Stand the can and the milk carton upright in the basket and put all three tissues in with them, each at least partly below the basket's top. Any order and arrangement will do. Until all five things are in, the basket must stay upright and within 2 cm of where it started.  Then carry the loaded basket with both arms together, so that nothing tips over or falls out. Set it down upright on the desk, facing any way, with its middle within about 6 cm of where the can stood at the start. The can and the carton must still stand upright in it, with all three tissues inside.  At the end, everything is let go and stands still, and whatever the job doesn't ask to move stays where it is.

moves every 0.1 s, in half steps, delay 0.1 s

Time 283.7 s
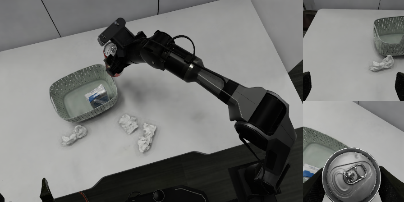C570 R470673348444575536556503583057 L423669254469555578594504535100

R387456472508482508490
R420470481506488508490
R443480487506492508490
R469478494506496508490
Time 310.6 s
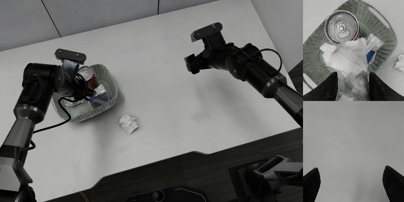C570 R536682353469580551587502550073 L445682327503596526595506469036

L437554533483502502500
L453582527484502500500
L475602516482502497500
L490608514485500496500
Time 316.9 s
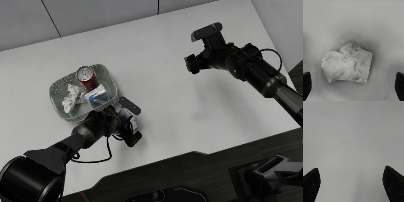C570 R536682353469580551587502550073 L481725307519596521572501431099

L508532517503498497495
L506512510502498499495
L500500500500500500500
L500500500
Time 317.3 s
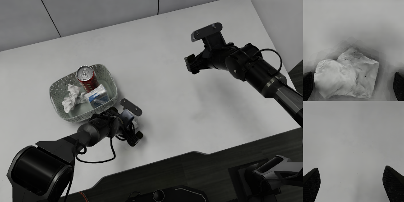C570 R536682353469580551587502550073 L482730309520595523573501431095

hold
hold
L500502500500500500495
L500502500500500500495
L498476501500500500492
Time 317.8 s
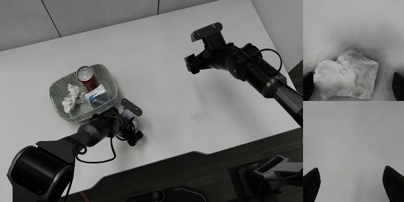C570 R536682353469580551587502550073 L482730309520595523573501431092

L496452501500500500492
L486414505500500500492
L478382513502498499492
L456364526500496500492
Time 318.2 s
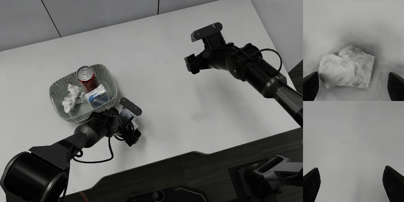C570 R536682353469580551587502550073 L481723308520596521572501431080

L435358532499494502492
L409368540497494503492
L391380543497494505492
L374402547495496505492
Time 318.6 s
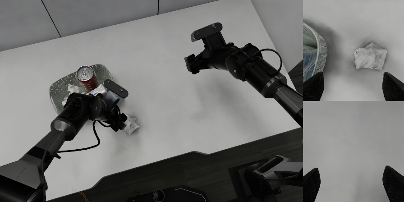C570 R536682353469580551587502550073 L470702314518596521575501434068

L366416551495496505492
L371444548497496503492
L380470547496496501492
L403508538496498499492
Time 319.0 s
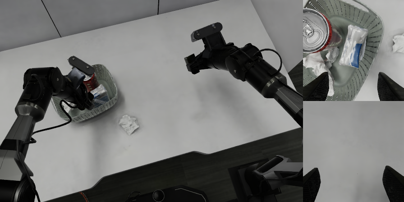C570 R536682353469580551587502550073 L447691324513597520578502437055

L423534533496500499492
L453566523499502498492
L470584521502502499492
L486588515505500497492
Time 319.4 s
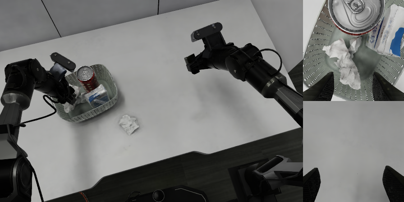C570 R536682353469580551587502550073 L435698328512598516578500437043

L495586509503500497492
L500566506503500497492
L500552506503498497492
L498526506503498497492
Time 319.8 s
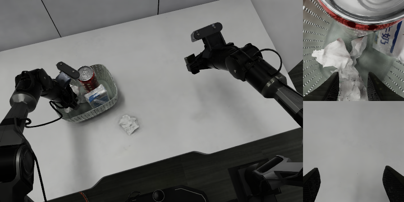C570 R536682353469580551587502550073 L434713329513598516577500436031

L499510504502498499492
L499500504502498499492
L499498502501498498492
L500498500501498498492
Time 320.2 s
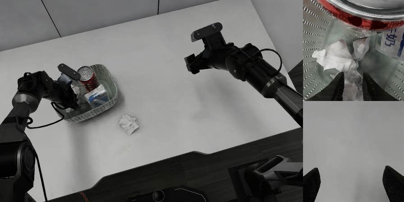C570 R536682353469580551587502550073 L434715329513598517577501437020

L500498500501498498492
L500498500501500498493
L498498499501498498495
L498498499501498498526
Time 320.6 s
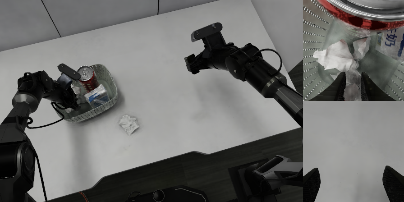C570 R536682353469580551587502550073 L434715329513598517577501437017

L500498500501498498526
L502474499501500498515
L507450496
L527422484
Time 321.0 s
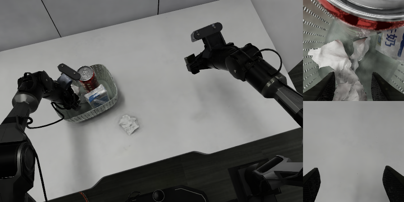C570 R536682353469580551587502550073 L434715329513598517577500437042

L545400477505500497500
L582406458507504496518
L609422442508506494518
L630454425506506491525
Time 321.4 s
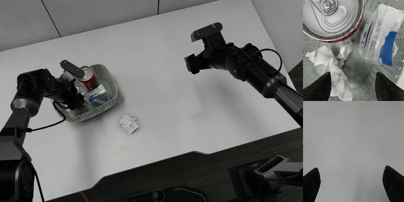C570 R536682353469580551587502550073 L443702325515597519577501436055

L638476417506506491518
L630500425508504492522
L621514435508504492515
L593536452508502492516
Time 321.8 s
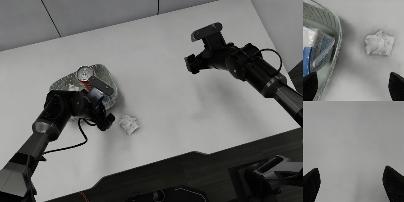C570 R536682353469580551587502550073 L466699311519596520573500432087

L571550465508500494510
L541552484507498496505
L522550495
L508530502
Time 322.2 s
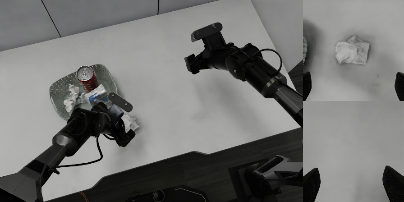C570 R536682353469580551587502550073 L477708305521595523573500432099

L503512503
hold
hold
hold
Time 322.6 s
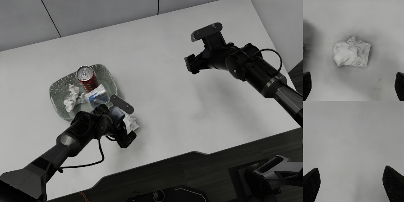C570 R536682353469580551587502550073 L477710305521595524573501432099

hold
L509520506
L515542512
L520564518
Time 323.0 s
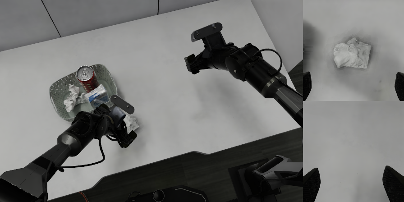C570 R536682353469580551587502550073 L478712305521595524573501432099

L523576521
L522572520
L520562520
L514542516
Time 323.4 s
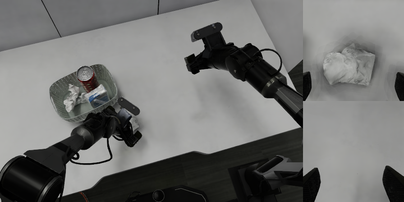C570 R536682353469580551587502550073 L481725308521595523573501432099

L510526515
L509510513502500499495
L507500512502500499495
L506498510501500498492
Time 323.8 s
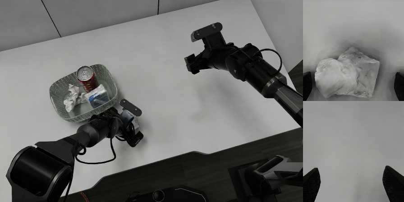C570 R536682353469580551587502550073 L482730309521595523573501432096

L504498507501500498492
L505498505501500498492
L503498505500500500492
L503498505500500500492
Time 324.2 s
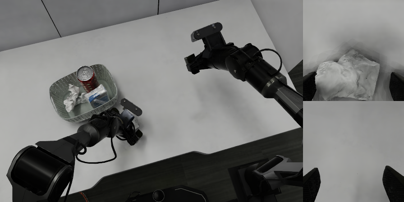C570 R536682353469580551587502550073 L482730309521595524573501432085

L503498505500500500492
L503498503500500500492
L503498503500500500492
L503498503500500500492
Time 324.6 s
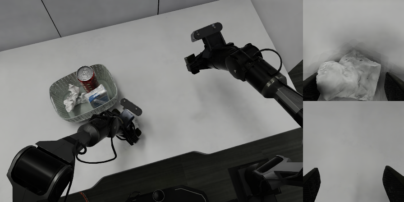C570 R536682353469580551587502550073 L482730309521595524574501432072

L503498503500502500492
L503498503500502500492
L503498503500502500492
L501498502500502500492
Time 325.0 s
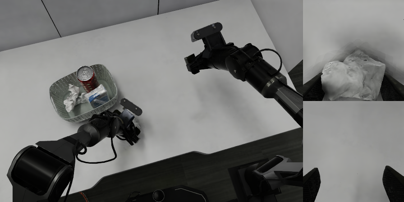C570 R536682353469580551587502550073 L482730309521595524574501433063

L501498502500502500495
L503498503500502500495
L501472504500500500506
L499448504
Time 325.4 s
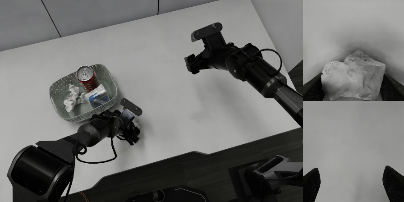C570 R536682353469580551587502550073 L482730309521595524574501432063

L490410508
L481382516
L458364526
L435360532502496499500
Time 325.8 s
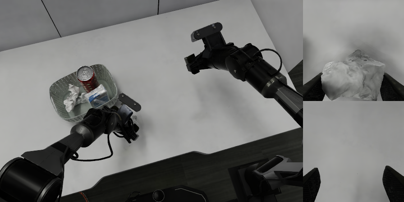C570 R536682353469580551587502550073 L481717310521595523573500432063

L406370541504496499500
L388382547504496499500
L375402551504496499500
L370416554502496499500
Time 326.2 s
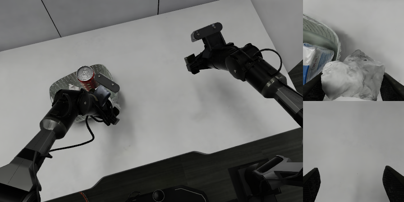C570 R536682353469580551587502550073 L465698318520595525576501435063

L374444553502498499500
L381466551503498497500
L402508542
L420536535
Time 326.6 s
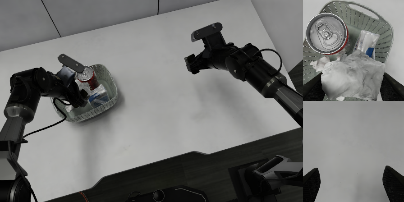C570 R536682353469580551587502550073 L444690327520594528578502438063

L448566525
L467586522
L483586516
L492582508
